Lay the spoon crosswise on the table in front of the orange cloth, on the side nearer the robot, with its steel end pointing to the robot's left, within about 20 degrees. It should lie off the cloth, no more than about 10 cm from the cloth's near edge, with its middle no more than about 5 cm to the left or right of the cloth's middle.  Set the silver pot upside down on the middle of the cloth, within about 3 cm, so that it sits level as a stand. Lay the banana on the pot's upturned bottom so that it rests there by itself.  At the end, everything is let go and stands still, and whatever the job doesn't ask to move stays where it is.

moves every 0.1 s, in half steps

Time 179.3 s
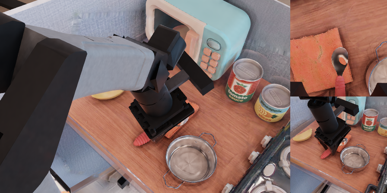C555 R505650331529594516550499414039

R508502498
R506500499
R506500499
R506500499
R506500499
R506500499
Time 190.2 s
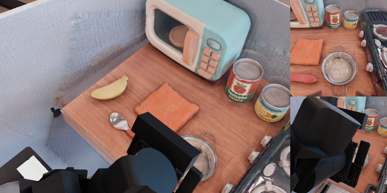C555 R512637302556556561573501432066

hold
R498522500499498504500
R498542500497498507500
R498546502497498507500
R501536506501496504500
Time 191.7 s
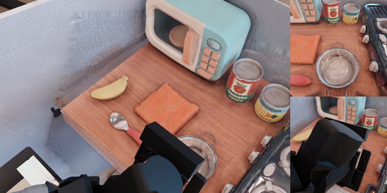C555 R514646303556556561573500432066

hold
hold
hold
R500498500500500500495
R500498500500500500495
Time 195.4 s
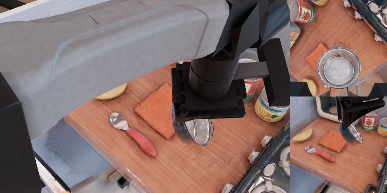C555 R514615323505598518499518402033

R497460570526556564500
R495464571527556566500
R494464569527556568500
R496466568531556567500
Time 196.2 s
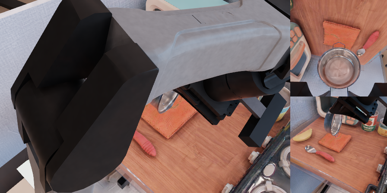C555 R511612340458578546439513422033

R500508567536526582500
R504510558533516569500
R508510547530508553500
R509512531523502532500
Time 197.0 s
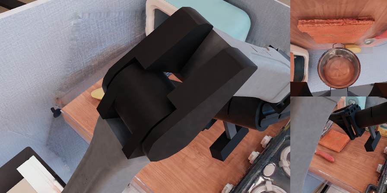C555 R511622348434550556433494426033

R508512510512500497500
R506510509510500500500
R503508505506500501500
R503508505
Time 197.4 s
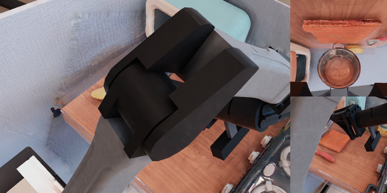C555 R511623349435549558432496426033

R503508503
R503508503
R503508503
R502506502
R502506502
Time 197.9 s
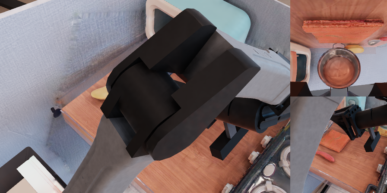C555 R512623349434547558432496427033

R500504500
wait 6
R507506494497500497500
R512510489495500495500
R519516484489500488500
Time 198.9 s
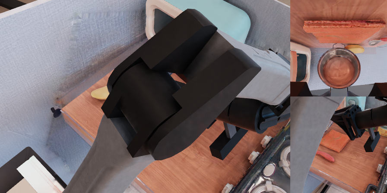C555 R512623349434547559432497427033

R524522478484500483500
R529528473476500476500
R530528469470500474500
R530526469467502470500
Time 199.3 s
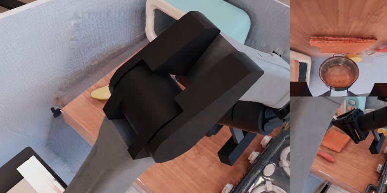C555 R514629347438558553433497425034

R531520471469502468500
R529516473468504466500
R525514474468504466500
R523512475469506468500
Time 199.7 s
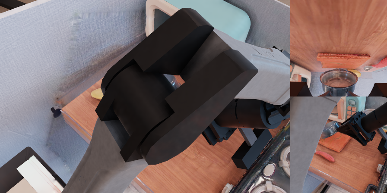C555 R518634344447573544434498425034

R519514473469506470500
R515520474469506470500
R513524475467506470500
R513524475470506474500
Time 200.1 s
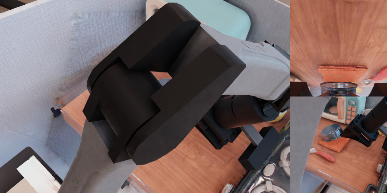C555 R520640342461586532434497425034

R513524477472506473500
R516522478476506474500
R516518480478506474500
R513504483484506481500
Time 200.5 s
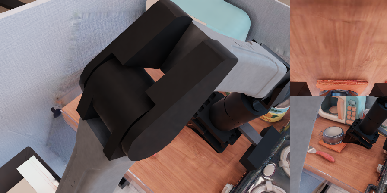C555 R522647340471593523434497425034

R509492486489506488500
R507486486494506491500
R508484488494506493500
R506484489496506493500
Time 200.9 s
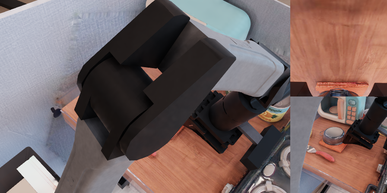C555 R523647339473594520434497425034

R506484490497506495500
R503486493497504497500
R502488498
R500492500
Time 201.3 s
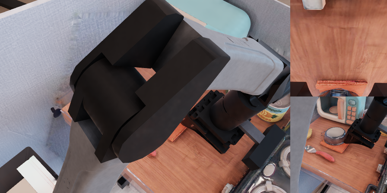C555 R523646338476595518433497426034

R500492502
R499492504
R499494504
R499494504
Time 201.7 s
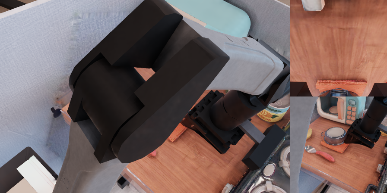C555 R524646338477596518432497427034

R499494504
R499494504
R501496504
R501496504
R499496504
R499496504
R499496504
R501496504
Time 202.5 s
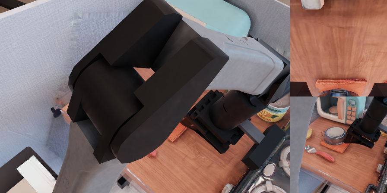C555 R523646338476595518432497427034

hold
hold
hold
hold
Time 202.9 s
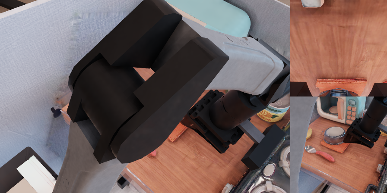C555 R523646338476595519432497427034

R502500502502500500521
R502500502502500500521
R502500500500500498514
hold
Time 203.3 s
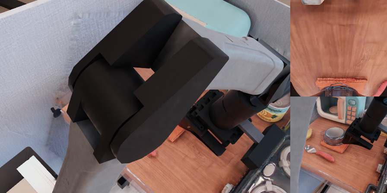C555 R523645339476595520432498427053

hold
R502502498
R502504498
R504496499
R506490499500500498500
R511474502501500496500
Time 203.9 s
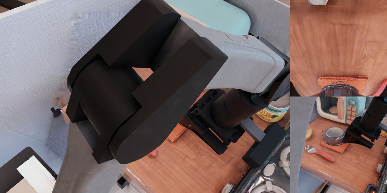C555 R523644339476595520432498427053

R511462502501500496500
R516432488
R519410475498500500500
R520434479
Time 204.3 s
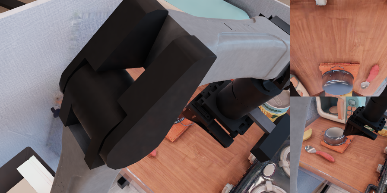C555 R525632337475595519431497427053

R521472491501498494500
R505502495
R498510492
R499510494
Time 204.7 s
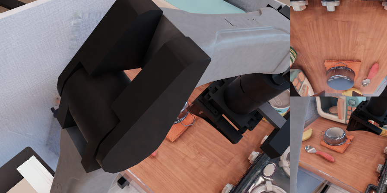C555 R527629337477595520432500427053

R499510494
R497508495
R497508497
R497508497
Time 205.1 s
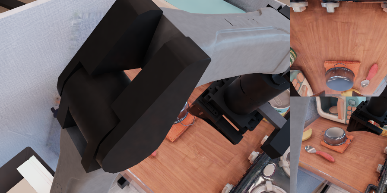C555 R527630337478595520432499426053

R498506498
R498506498
R498506498
R498506498
R498506498
R498506498
R498506498
R498506498
R498506498
R498506498
R498504498
hold
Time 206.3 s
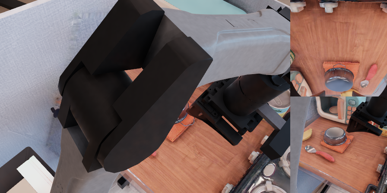C555 R526630336477595519432498426053

hold
hold
R466498513496476493500
R430496527490450484500
R403492535486428472500
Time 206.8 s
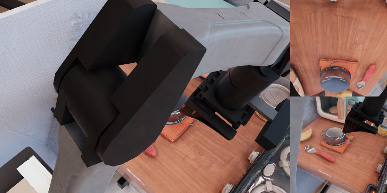C555 R520632339477597512443497418053

R395486533487420466500
R402482521491420459500
R412478517494420454500
R416484516498420453500
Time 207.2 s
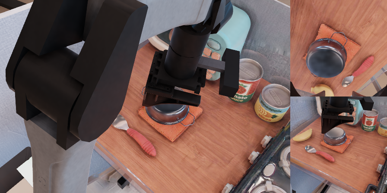C555 R500632344490599497485495401053

R419490524504420452500
R421492521508420453500
R421490523511420455500
R422488527517420455500
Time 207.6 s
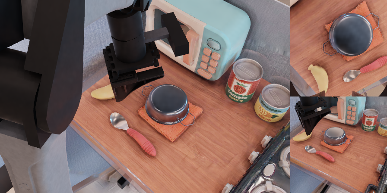C555 R484635349513599500530496405053

R425488533521420457500
R455488528521444465500
R485488524517466476500
R505484515513486485500
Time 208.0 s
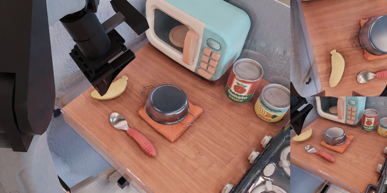C555 R475637353525596514556497417053

R508480509510494490500
R504478507511496494500
R500478508511498496500
R498476509510498498500
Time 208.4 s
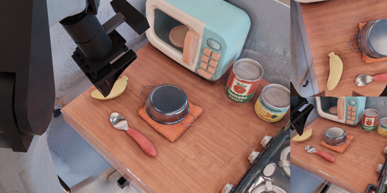C555 R476637353528595514557495418053

R496474511510498498500
R496478511510498500500
R496484509508498500500
R497492507
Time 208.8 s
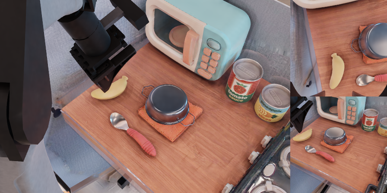C555 R476635354528594518557498418053

hold
hold
hold
R512522508498510500492
R526546515494520501492
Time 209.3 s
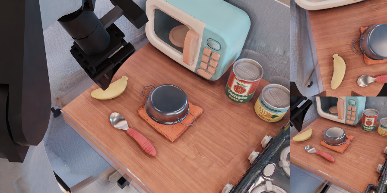C555 R476635355528594520557500418044

R532562514492520502500
R533572509492520500505
R526564507496514499500
R520564496494510499500
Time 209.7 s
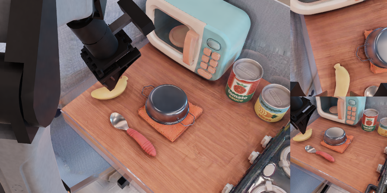C555 R479641359530593520553501415044

R516560490490510502500
R516554488490508502500
R514544491492508502500
R512538489494506501500
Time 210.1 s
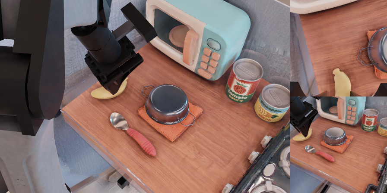C555 R480646360530593520552502415044

R510532488492506502500
R509530486490506502500
R509528486490506502500
R509526486490506502500
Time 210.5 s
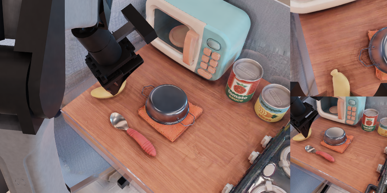C555 R480647360530593520552502415044

R509526486492506502500
R509526486492506502500
R507522486492506502500
R502514491496504501500
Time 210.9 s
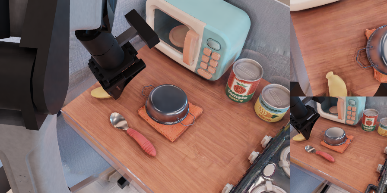C555 R482649359530594517551499414044

R499506496
hold
hold
hold
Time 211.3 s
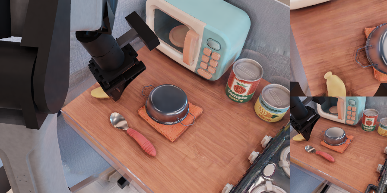C555 R482650358530594516550499413044

R500500500500500500495
R500500500500500500495
R500500500500500500492
R500498500500500500492
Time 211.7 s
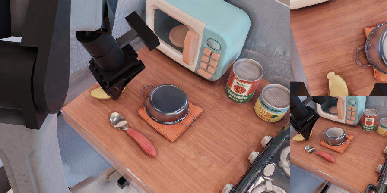C555 R482650358530594516550499413033

R500498500500500500492
R500498502500500500492
R500500500500500500495
R500498502500500500492
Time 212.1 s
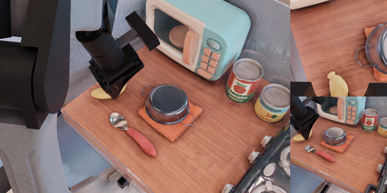C555 R482650358530594516550499413027

R500498500500500500492
R500500502500500500495
R500500502500500500506
hold
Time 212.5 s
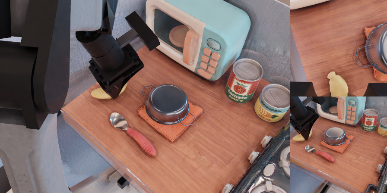C555 R482650358530594516550499413026

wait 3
R501490506502500500500
R503480512504500499500
R494444511506500499500
R489410517510500498500
R497392513512500497500
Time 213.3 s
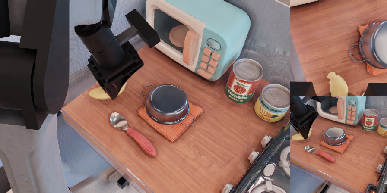C555 R481646356529595510549495413026

R504380509516500497500
R540406495514498497500
R578436483510498498500
R607460475505496497500
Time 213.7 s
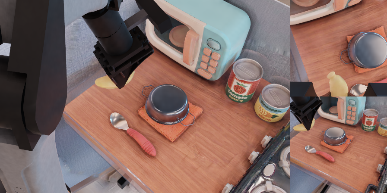C555 R489635354530595511546496411026

R614470471504492499500
R609472476506488499500
R611472482508486500500
R584482490508484500500
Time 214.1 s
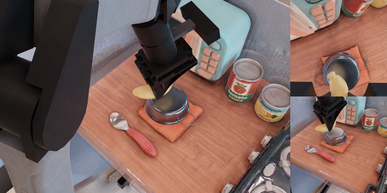C555 R509635347530595509543495410026

R562494501508482500500
R526510507506484501500
R506522511505486503500
R498526509503488503500
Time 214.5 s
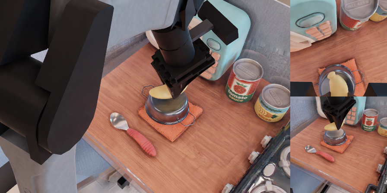C555 R515636348531594514547498412026

R494530499501492504500
R493526497500494502500
R496516499
R496510499
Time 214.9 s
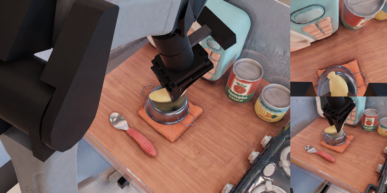C555 R515639348531594515547499412026

R496508499
R496506499
R496506499
R495506497
R495506497
